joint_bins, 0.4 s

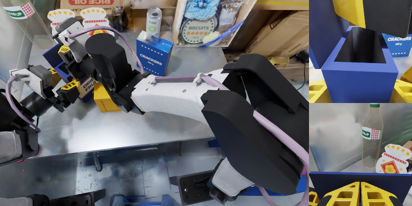R joints 42 107 59 40 -4 -2, 395 144 201, 69 71 -13, 72 -69 1, 0. L joints 10 99 19 73 52 6, 355 162 128, 74 -67 -8, -67 -74 -1, 50. Camera 59 -8 551, 40 -15 -91, -16 -98 9

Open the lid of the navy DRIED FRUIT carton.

127 127 127 128 127 128 0 128 128 128 128 128 128 107
